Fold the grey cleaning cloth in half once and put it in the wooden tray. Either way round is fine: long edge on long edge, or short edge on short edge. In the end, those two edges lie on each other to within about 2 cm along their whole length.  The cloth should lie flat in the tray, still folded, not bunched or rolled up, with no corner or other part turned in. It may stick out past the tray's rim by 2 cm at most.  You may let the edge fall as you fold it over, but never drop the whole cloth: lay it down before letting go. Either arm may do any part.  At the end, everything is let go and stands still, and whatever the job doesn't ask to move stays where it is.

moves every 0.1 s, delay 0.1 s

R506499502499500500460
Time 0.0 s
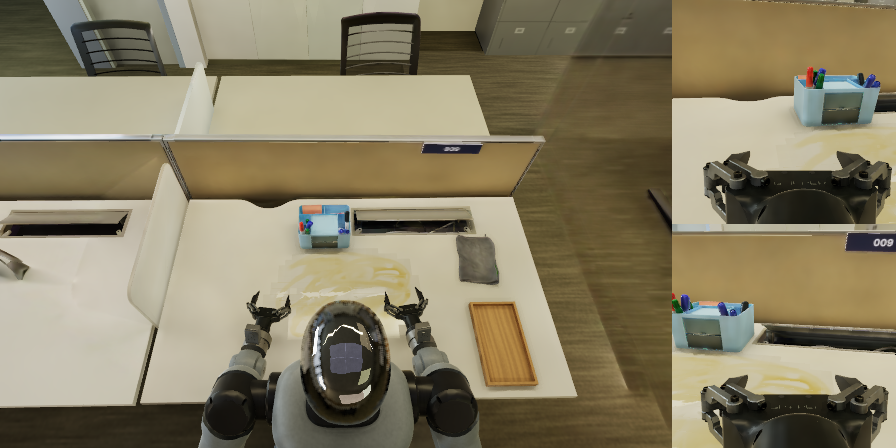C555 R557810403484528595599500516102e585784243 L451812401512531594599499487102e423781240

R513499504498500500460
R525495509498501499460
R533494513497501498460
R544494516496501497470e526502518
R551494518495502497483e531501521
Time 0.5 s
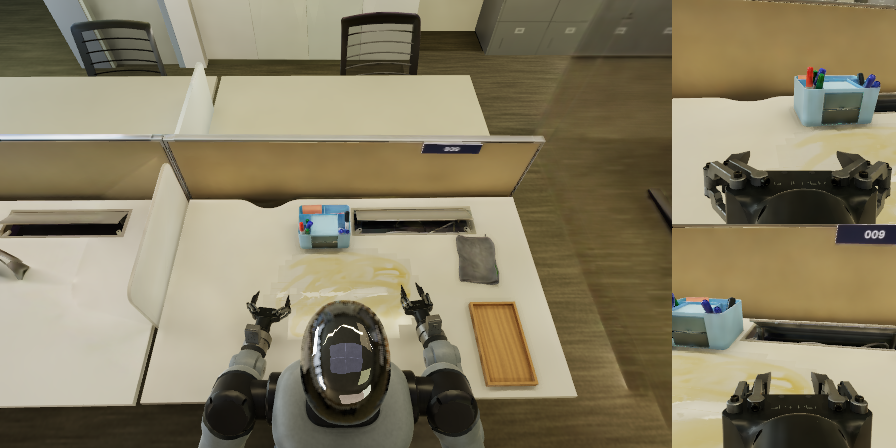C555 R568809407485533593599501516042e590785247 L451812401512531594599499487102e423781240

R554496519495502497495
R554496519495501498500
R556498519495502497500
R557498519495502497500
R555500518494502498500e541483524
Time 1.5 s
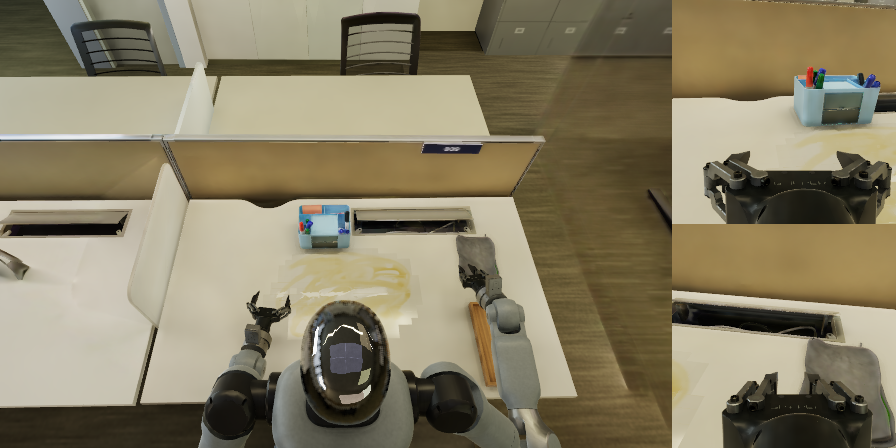C555 R619810425492554584599497512032e622775273 L451812401512531594599499487102e423781240

R555512517491503496500
R554516517491503497500
R547517516491502498500e524469533
R543517515492502498500e521469532
R537518512493502497500
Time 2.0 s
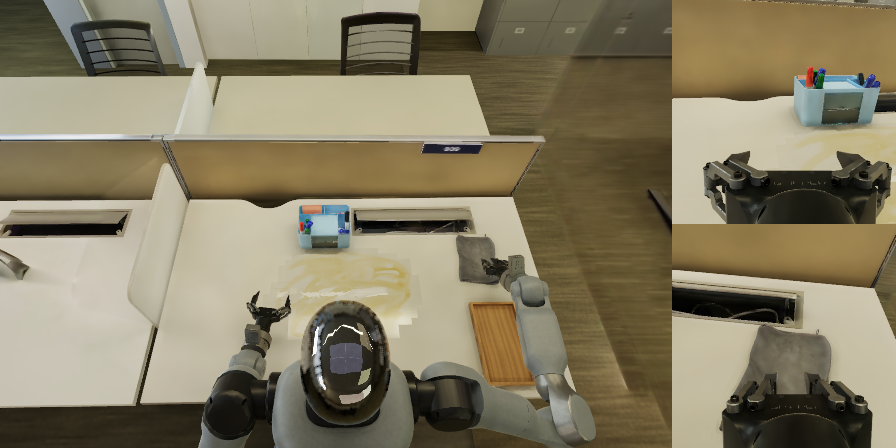C555 R643816435497566575599494509032e636761289 L451812401512531594599499487102e423781240

R529519510495502498500
R520516508497501499500e504493518
R513513507e504492514
R510509503
R506506502
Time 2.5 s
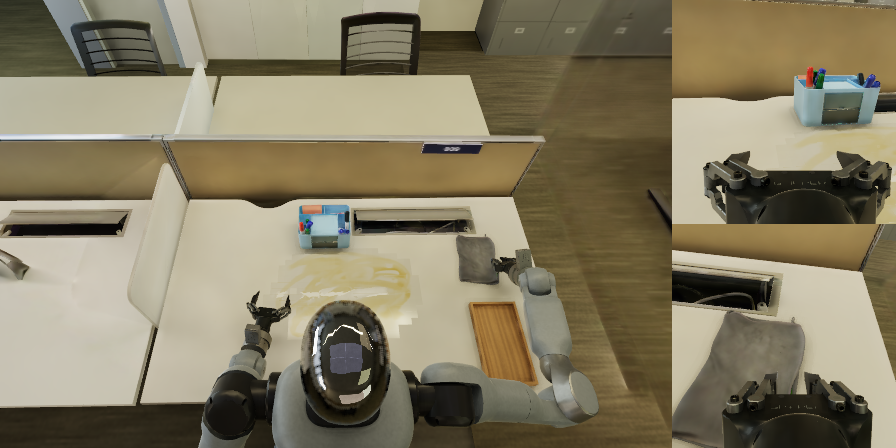C555 R654824439500571571599492508032e639756299 L451812401512531594599499487102e423781240

R503503501
Re502495502
Re502495501
R502500500
hold
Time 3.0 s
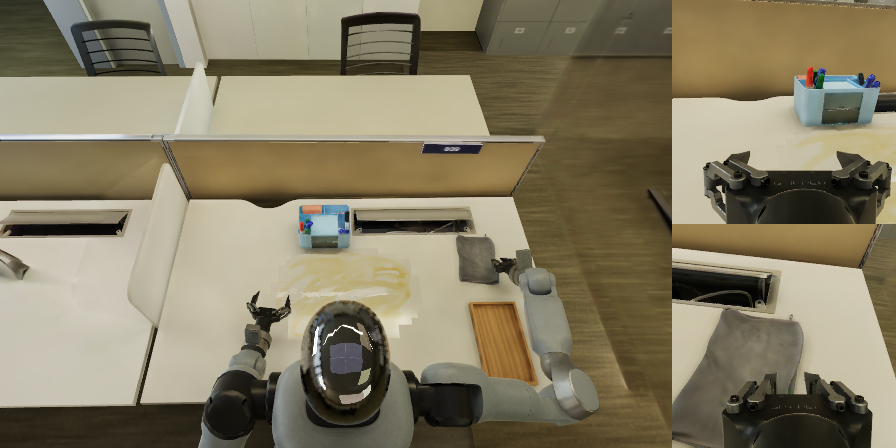C555 R654826440500571570599493508032e640755300 L451812401512531594599499487102e423781240

hold
hold
hold
R502502501
R504504501499501500500
R504504501
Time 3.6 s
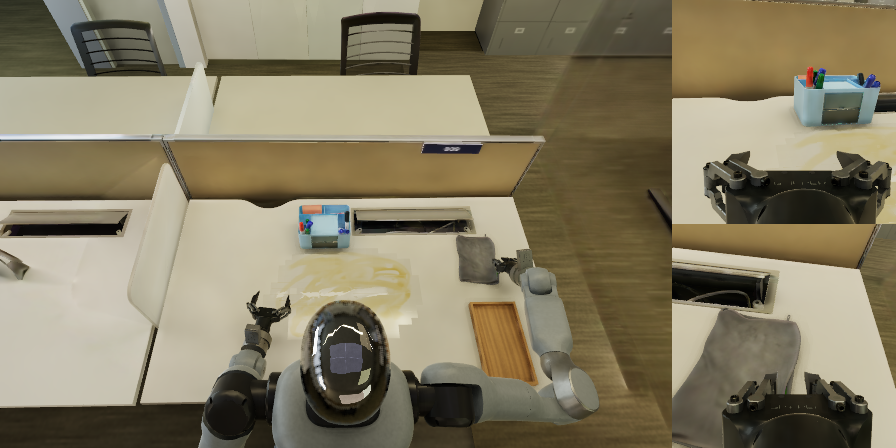C555 R655826440501571570599492507032e640755300 L451812401512531594599499487102e423781240

R501505501e503494503
R500507500e503492502
R501507499
R501506499
R500507500
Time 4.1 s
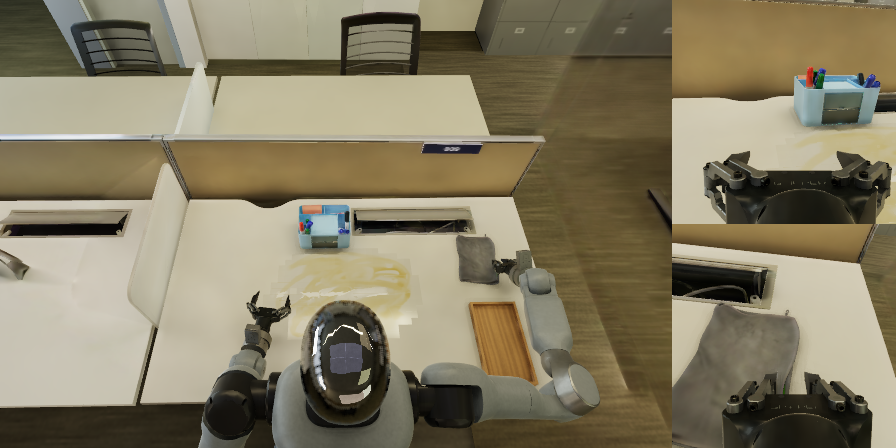C555 R656828440501572570599492507032e640754302 L451812401512531594599499487102e423781240

R499507500
R498507500e502495502
R499507500e502494503
R502506499
R502507499
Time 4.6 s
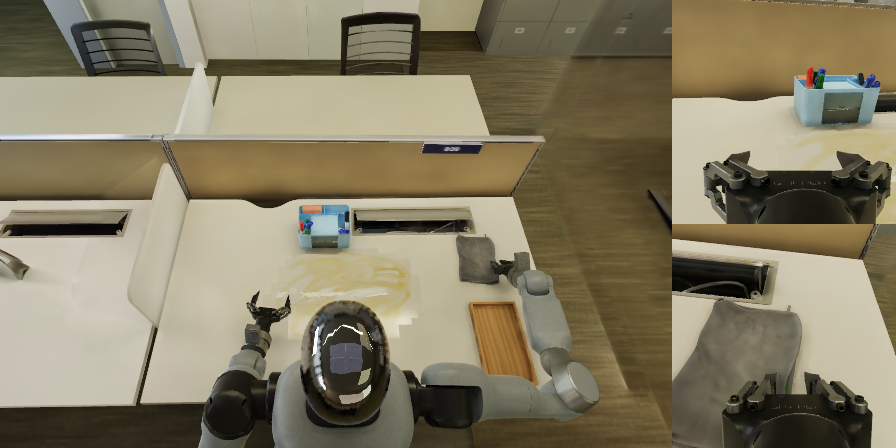C555 R656831441500571570599492507032e640753303 L451812401512531594599499487102e423781240

R501509499
R499510498
R500500500500500500500
R500500500
hold
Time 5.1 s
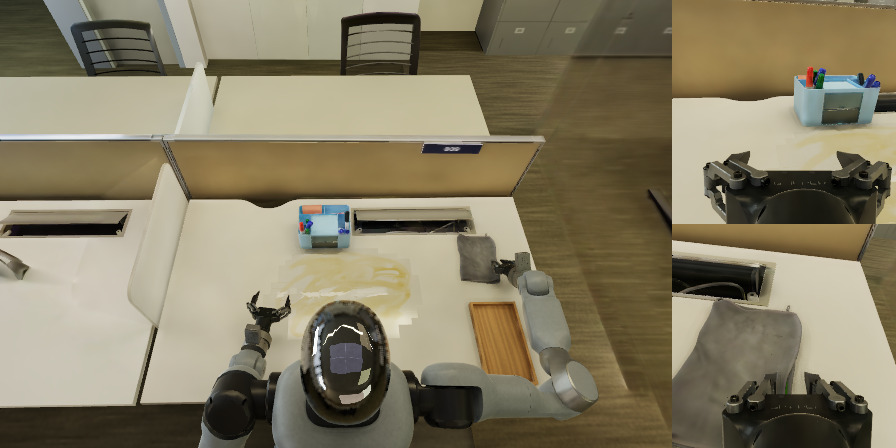C555 R657831441501570571599492507032e640754303 L451812401512531594599499487102e423781240

hold
R499502499500500500469
R499503499500500500469
R499503499500500500481
R499502500500500500491
R499502500500500500491
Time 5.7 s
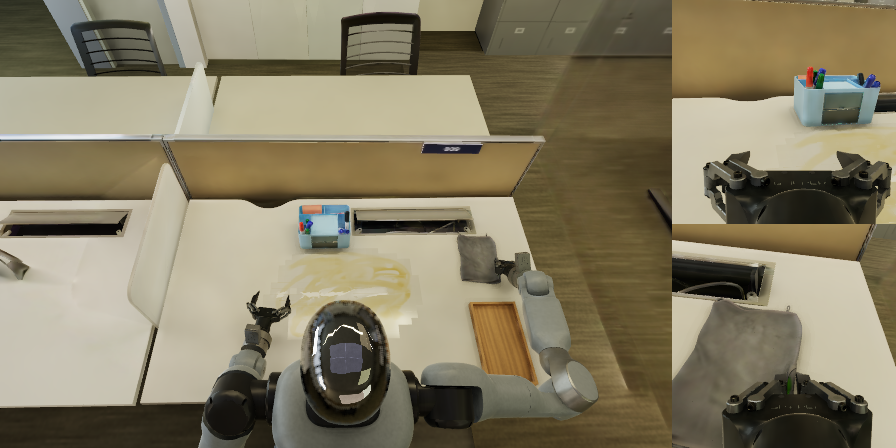C555 R657832441501570571599492507011e640754303 L451812401512531594599499487102e423781240

R499501500500500500491e502496501
Re502495501
hold
hold
hold
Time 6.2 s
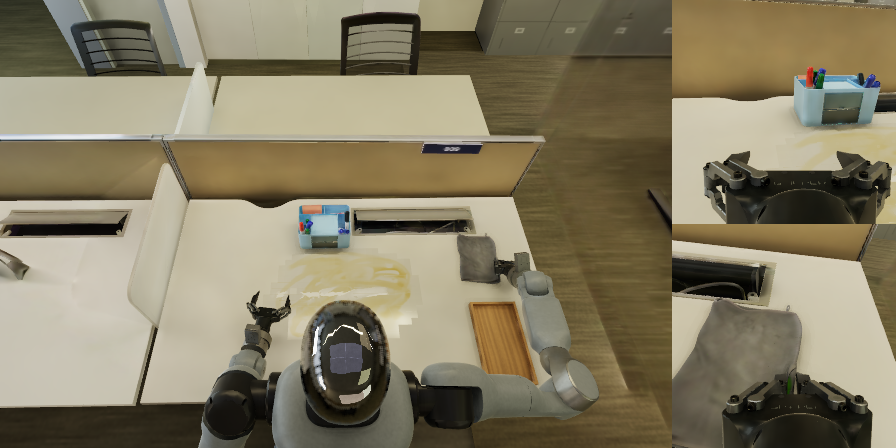C555 R656832442501570571599492507011e640753303 L451812401512531594599499487102e423781240

R500490499499500498491
R500479499499500497491
R492465503501499495491
R485458505501499494491
R470461507501499494491
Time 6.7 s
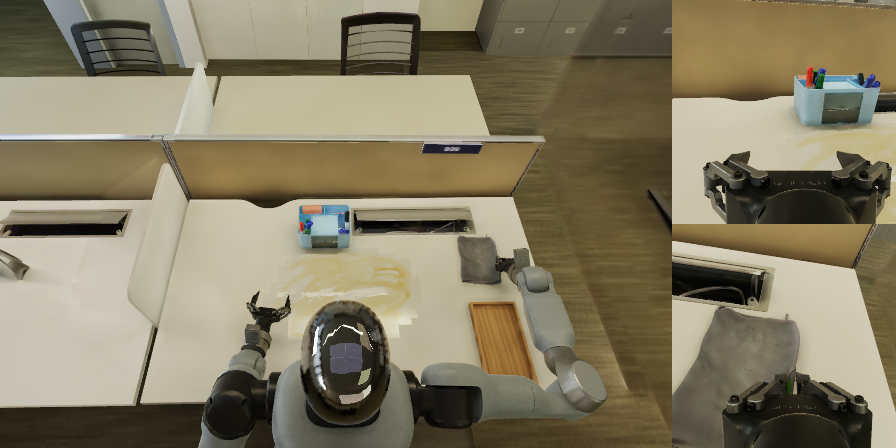C555 R655824441506572569599486506011e642748302 L451812401512531594599499487102e423781240

R462466508501499493491
R457480507500498494491e502492505
R458489508501499496491e501496508
R468494506501499496491
R467503506501498496491
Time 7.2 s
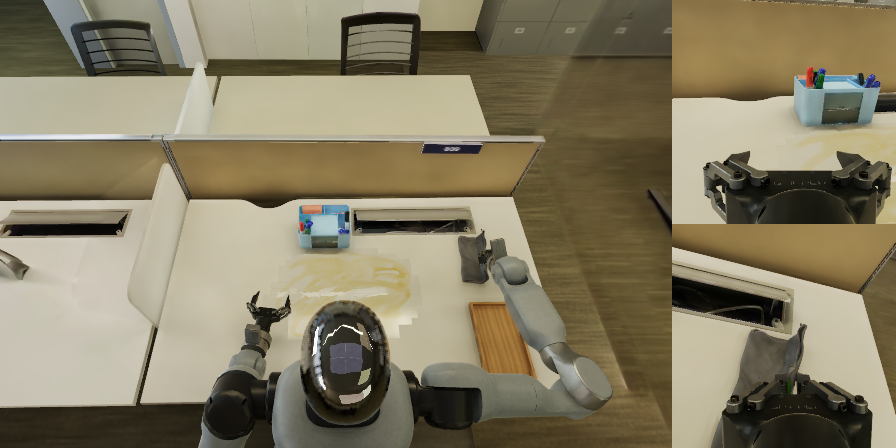C555 R639814442514571569597475506011e643745303 L451812401512531594599499487102e423781240

R466510506500499496491
R470509504e497505512
R475512505501499498491e497504512
R479518506501500495491
R480516503
